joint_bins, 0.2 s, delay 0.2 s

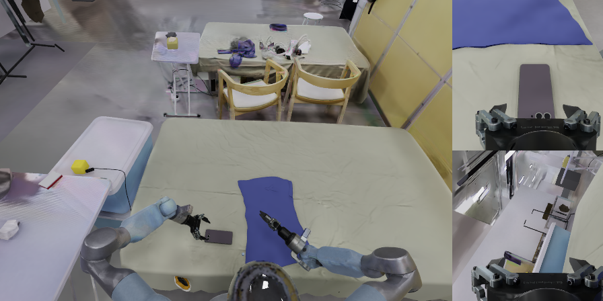R joints -164 -34 79 97 151 20 -56, 503 -94 211, 64 76 13, 34 -12 -93, 100. L joints -22 -36 83 -80 -45 -4 51, 465 161 55, -4 -64 -77, -100 7 0, 91. Camera -45 72 1269, 67 1 -74, 3 -100 2

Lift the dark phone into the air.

128 128 128 128 128 128 128 247 137 123 124 132 131 128 123 227
